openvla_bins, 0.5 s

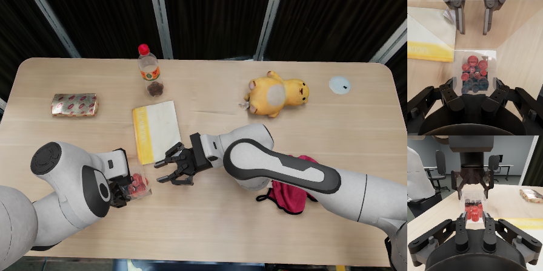R -124 108 855, -92 34 19, -26 -89 38, 36. L -235 146 853, 21 31 93, 28 89 -36, 80. Camera 904, -1 -38 -93

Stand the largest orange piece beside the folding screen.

118 131 130 127 124 129 108 128 128 128 128 128 128 120
